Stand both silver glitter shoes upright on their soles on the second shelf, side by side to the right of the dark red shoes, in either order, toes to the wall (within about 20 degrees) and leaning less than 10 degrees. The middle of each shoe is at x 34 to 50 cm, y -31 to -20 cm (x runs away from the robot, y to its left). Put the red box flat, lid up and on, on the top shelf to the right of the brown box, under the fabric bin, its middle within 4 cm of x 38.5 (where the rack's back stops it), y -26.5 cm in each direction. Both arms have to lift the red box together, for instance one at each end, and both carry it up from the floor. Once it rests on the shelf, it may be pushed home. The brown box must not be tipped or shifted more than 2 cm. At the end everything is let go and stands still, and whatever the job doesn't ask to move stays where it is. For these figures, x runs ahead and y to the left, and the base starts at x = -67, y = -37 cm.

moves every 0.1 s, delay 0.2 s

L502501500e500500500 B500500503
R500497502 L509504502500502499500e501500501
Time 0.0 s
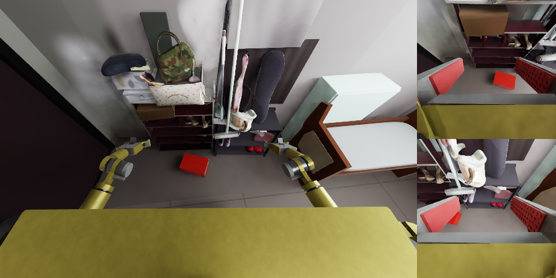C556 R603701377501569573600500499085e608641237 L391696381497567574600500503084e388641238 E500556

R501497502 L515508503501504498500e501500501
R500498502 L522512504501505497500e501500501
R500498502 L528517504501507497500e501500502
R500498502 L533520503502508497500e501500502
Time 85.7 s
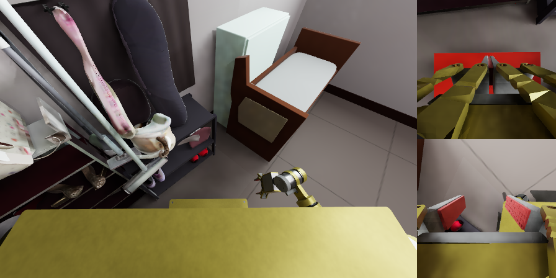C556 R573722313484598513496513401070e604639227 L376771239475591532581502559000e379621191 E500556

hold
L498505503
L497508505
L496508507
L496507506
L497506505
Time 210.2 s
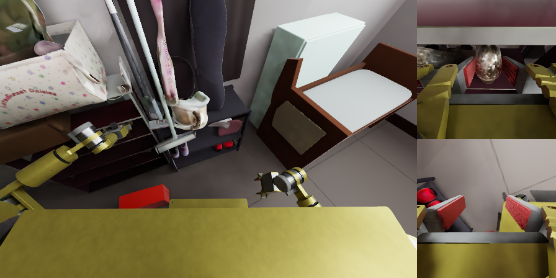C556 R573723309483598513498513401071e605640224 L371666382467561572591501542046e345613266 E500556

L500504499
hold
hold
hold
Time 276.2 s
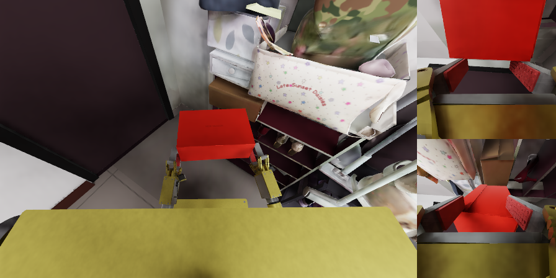C556 R546631329478483596498598517073e629632207 L467632324507481598501598519072e396635200 E500556

R496500499 L503500499 B500501058
R496500499 L503500499 B500501056
R497500499 L503501499 B500501055
R497500499 L503501499 B500501053
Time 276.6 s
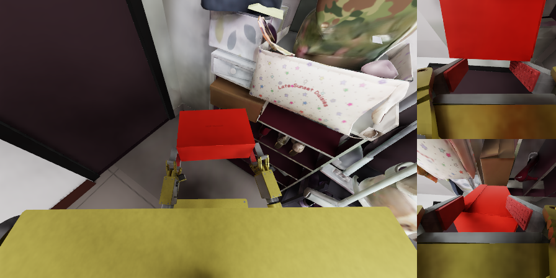C556 R546631329478483596498598517073e630632208 L466632324506481598501598519072e396635200 E500556

R497500499 L503500499 B500501051
R496500498 L503501499 B500501050
R496500498 L503501499 B500501049
R496500499 L503500499 B500501047
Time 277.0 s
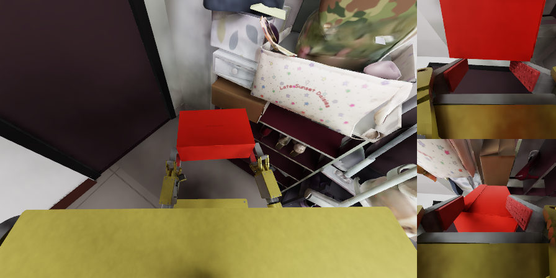C556 R546631329478483596498598517073e629632207 L466632324507481598501598519072e396635200 E500556

R497500499 L503501499 B500501045
R497500499 L503501499 B500501044
R497501499 L503500499 B500501042
R497500498 L503500499 B500501039
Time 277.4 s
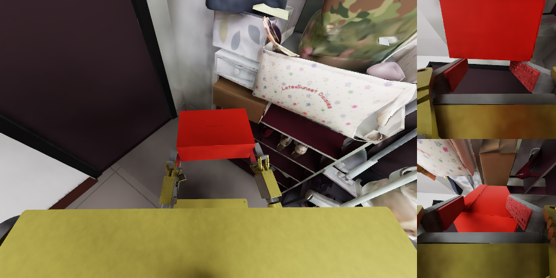C556 R546631329478483596498598517073e629632208 L466632324506481598501598519072e396635199 E500556

R496500498 L503501499 B500501036
R497500499 L503501499 B500501032
R497500499 L503501499 B500501029
R497500499 L503501499 B501501025
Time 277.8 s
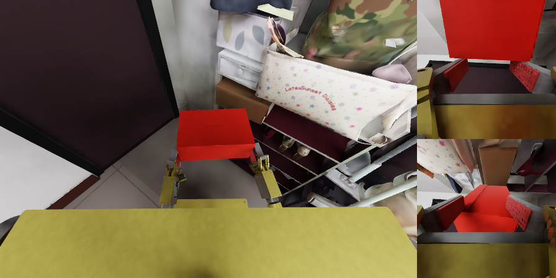C556 R546631329478483596498598517073e630632208 L466631324506481598501598519072e396635199 E500556

R497500499 L503500499 B501501022
R496501498 L504500499 B501501019
R497500499 L503501499 B501501016
R497500499 L503501499 B501501013
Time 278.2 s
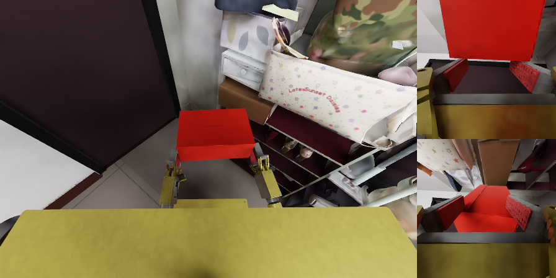C556 R547630331476483596498598517073e633630211 L468630325505481598501598519072e399634200 E500556

R497500498 L503501499 B501501010
R496501499 L503500499 B501501007
R496501498 L503501499500502499500 B501501004
R496501496 L503502498 B501501000
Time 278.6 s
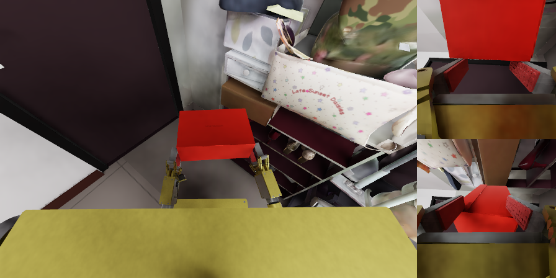C556 R548630331477483596498599517073e633630210 L468630325505481598501598519072e398634200 E500556

R496502496 L502502498 B501501000
R495502497 L502502498 B501501000
R495501497 L502502498 B501501000
R495501497499500502500 L502502498 B501501000
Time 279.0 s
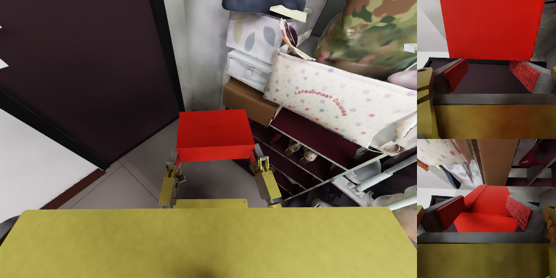C556 R548631330477483596498598517073e632630210 L468631324507481598501598519072e397634200 E500556

R495502497 L502502498499502500500 B501501000
R495502497 L501502498 B501501000
R495502497 L501502498 B501501000
R496501497 L502502499 B501501000
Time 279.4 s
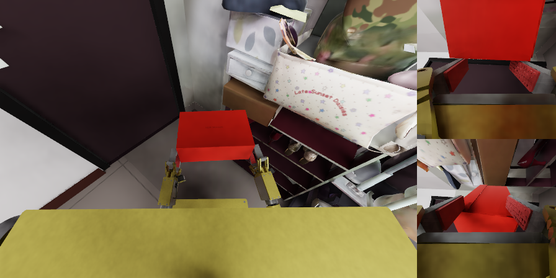C556 R548631329478483596498599517073e631630209 L468631324508481598501598519072e396634201 E500556

R496501496 L502502498 B501501000
R496501496 L502502498 B501501000
R496502497e494500495 L502502498 B501501000
R496501498e494500494 L502502498 B501501001
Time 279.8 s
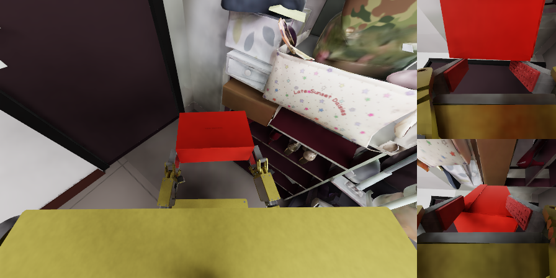C556 R547632328478483596498599517073e631630208 L468632324508481598501598519072e395633200 E500556

R497501498 L502501499 B501501002
R497501498 L503501499 B501501003
R496500499 L503501499 B501501004
R497500499 L503500499 B501501006
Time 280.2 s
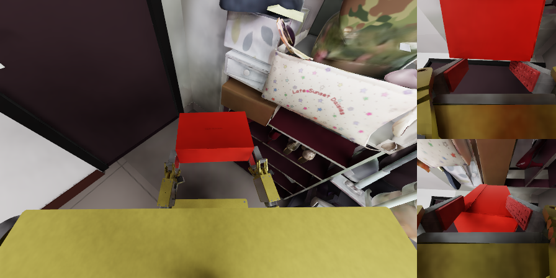C556 R547632328478483596498599517073e630630207 L468632324508481598501598519072e395633200 E500556

R497500499 L503501499 B501501007
R497500499 L503501499 B501501008
R497500499 L503501499 B501501008
R497500499 L503500499 B501501008
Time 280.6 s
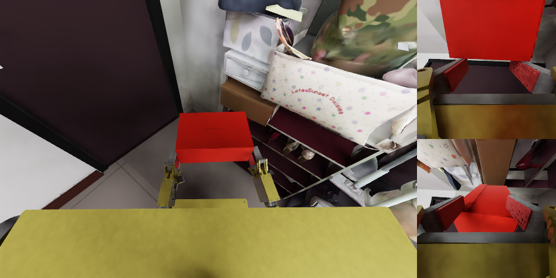C556 R547632328478483596498599517073e630630207 L467632324508481598501598519072e395633200 E500556

R497500499 L503500499 B501501008
R497500499 L502501500 B501501007
R497500499 L503501499 B501501006
R497500498 L503501499 B501501005
R497500498 L503501499 B501501004
R497500499 L503500499 B501501002
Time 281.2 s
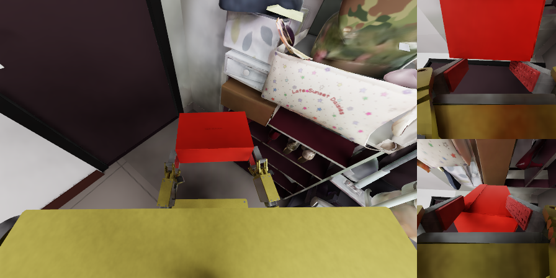C556 R547632328478483596498599517073e630630207 L467632324507481598501598518072e396633200 E500556

R497500499 L503500499 B501501001
R497500499 L503501499 B501501000
R497500499 L503501499 B501501000
R497500499 L503500499 B501501000
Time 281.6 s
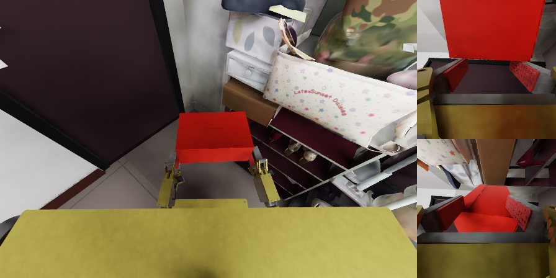C556 R547632328478483596498599517073e630630207 L467632324508481598501598518072e395633200 E500556

R497500499 L503501499 B501501000
R497500499 L503501499 B501501000
R498500498 L502500499 B501501000
R498501498 L502501499 B501501000
R498501499 L502501499 B501501000
R497500499 L502500499 B501501000
R497500499 L502500499 B501501000
R498500499 L502501499 B501501000
R498500499 L503501499 B501501000
R497500499 L503501500 B501501000
R498500499 L502500500 B501501000
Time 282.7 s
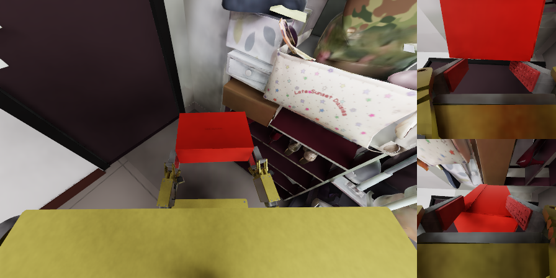C556 R547632328478483596498599517073e630630207 L467632324508481598501598518072e395633200 E500556

R498500499 L502500499 B501501000
R497500499 L503501499 B501501000
R497500499 L503501499 B501501000
R498500499 L502501499 B501501000
R498500499 L502501499 B501501000
R498501499 L502500499 B501501000
R498501499 L502500499 B501501000
R498500499 L502501499 B501501000
R498500499 L502501499 B501501000
R498500499 L502500499 B501501000
R498500499 L502500499 B501501000
R498500499 L502501499 B501501000
R498500499 L503501500 B501501000
R498500499 L503500500 B501501000
R498500499 L502500499 B501501000
R498500499 L502501499 B501501000
R498500499 L502501499 B501501000
R498501499 L502501499 B501501000
R498500499 L502501499 B501501000
R498500499 L502500499 B501501000
R498500499 L502500500 B501501000
R497500499 L502500500 B501501000
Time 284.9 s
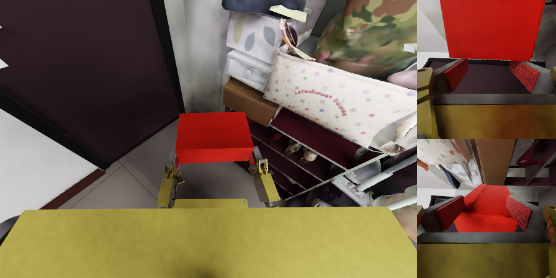C556 R547632328478483596498599517073e630630206 L467632324508482598501598518072e395633201 E500556

R498500499 L502500499 B501501000
R498500499 L502501499 B501501000
R498500499 L502501499 B501501000
R498500499 L502501499 B501501000
R498500499 L502500499 B501501000
R498500499 L502500499 B501501000
R498500499 L502501500 B501501000
R497500499 L502501500 B500501000
R498500499 L502500499 B500501005
R498501499 L502500499 B500501010
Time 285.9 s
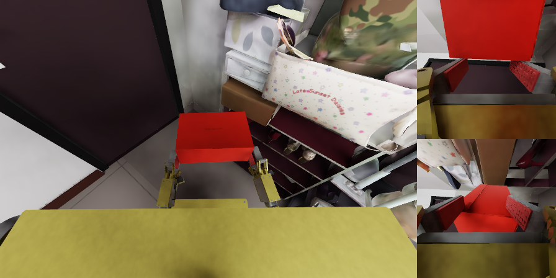C556 R548632327479483596498599517073e630630206 L468632324509482598502598518072e395633201 E500556

R498500499 L503500499 B500501014
R498500499 L503501499 B500501014
R498500499 L502501499 B500501013
R498500499 B500501012
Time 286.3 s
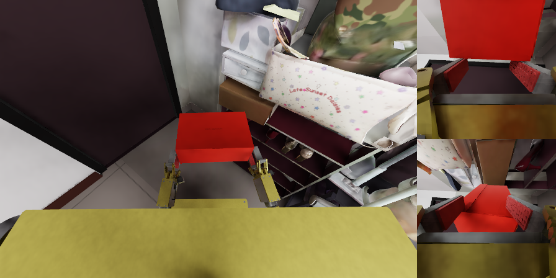C556 R547632328477483596498599517073e630630207 L467632323508482598501598518072e395633200 E500556

R498500499 L502500499 B500501011
R498500499 L502500500 B500501010
R497501499 L502501500 B500501010
R498500499 L502501499 B500501010
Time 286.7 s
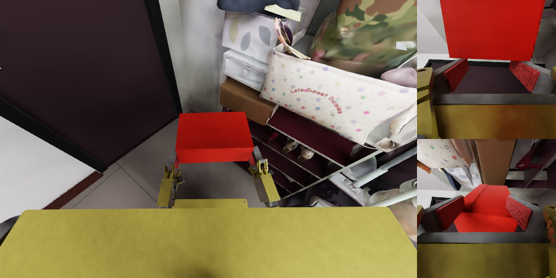C556 R547632328478483596498599517073e630630207 L467632324508482598501598518072e395633200 E500556

R498500499 L502500499 B500501010
R498500499 L502500499 B500501010
R498500499 L502501499 B500501010
R498500499 L502501499 B500501011
R498500499 L503500499 B500501011
R498500499 L503500500 B500501011
R498500499 L502501500 B500501011
R498500499 L502501499 B500501010
R497500499 L502501499 B500501009
R498500499 L502500499 B500501008
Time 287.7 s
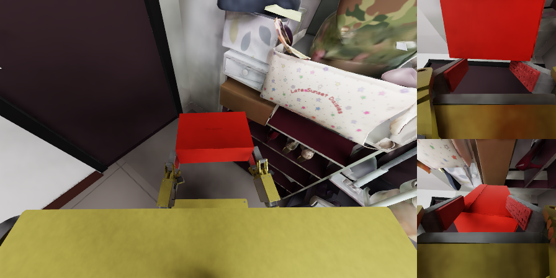C556 R547632328478483596498599517073e630630207 L467632323508482598501598518072e395633200 E500556

R498500499 L502500499 B500501007
R498500499 L502501499 B500501007
R498500499 L502501499 B500501006
R498501499 L502500499 B500501006
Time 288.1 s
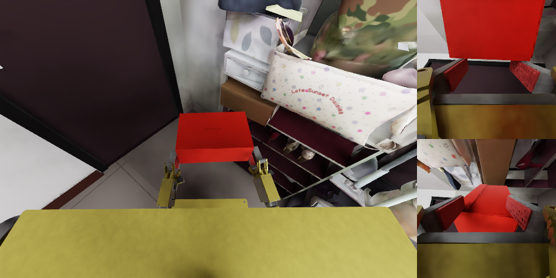C556 R547632328478483596498599517073e630630207 L467632324508482598501598518072e395633200 E500556

R497500499 L502500500 B500501006
R498500499 L502501500 B500501005
R498500499 L502501499 B500501004
R498500499 L502501499 B500501004
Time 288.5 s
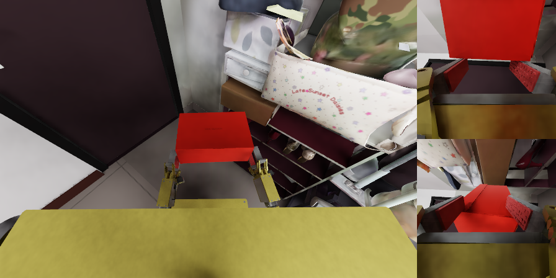C556 R547632328478483596498599517073e630630207 L467632324508482598501598518072e395633200 E500556

R498500499 L502500499 B500501003
R498500499 L502500499 B500501003
R498500499 L502501499 B500501003
R498500499 L503501499 B500501004
R498500499 L503500500 B500501006
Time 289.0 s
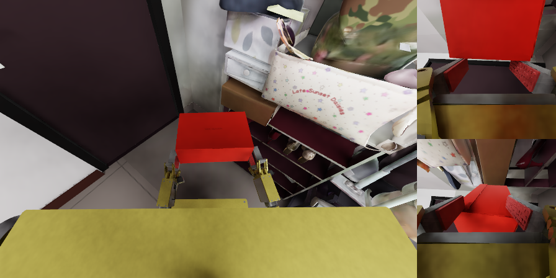C556 R547632328478483596498599517073e630630207 L467632324508482598501598518072e395633200 E500556

R497500499 L502500500 B500501008
R498500499 L502501499 B500501007
R498500499 L502501499 B500501006
R498500499 L502501499 B500501003
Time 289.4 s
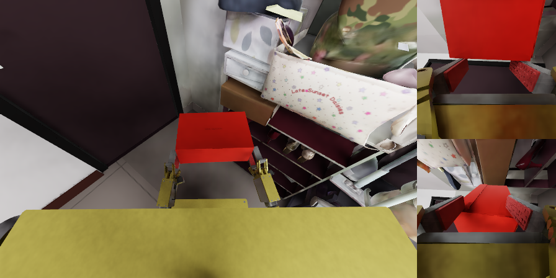C556 R547632328477483596498599517073e630630207 L467632323508482598501598518072e395633200 E500556

R498500499 L502500499 B500501000
R497500499 L502500499 B500501000
R498500499 L502501499 B500501000
R498500499 L502501499 B500501000
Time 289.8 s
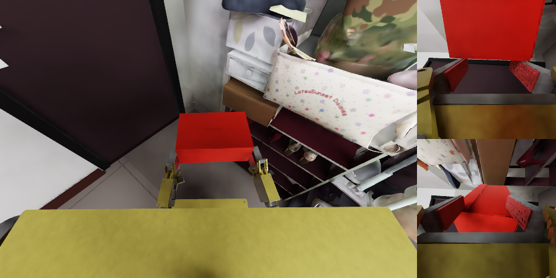C556 R547632328478483596498599517073e630630207 L467632324508482598501598518072e395633200 E500556

R498501499 L502500500 B500501000
R498500499 L502500500 B500501000
R498500499 L502501499 B500501000
R498500499 L502501499 B500501000
R498500499 L502501499 B500501000
R498500499 L502500499 B500501000
R498500499 L502500499 B500501000
R498500499 L502501499 B500501000
R498500499 L502500499 B500501000
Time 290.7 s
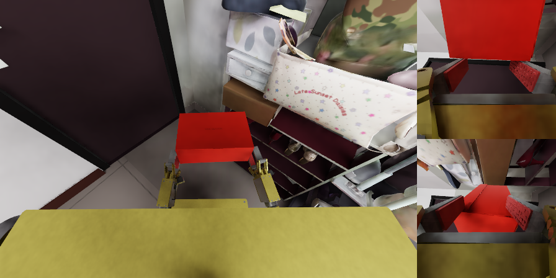C556 R547632328478483596498599517073e630630206 L468632324508482598501598518072e395633201 E500556

R498500499 B500501005
R498500499 B500501011
R498500499 B500501017
R498500499 L502501500 B500501025
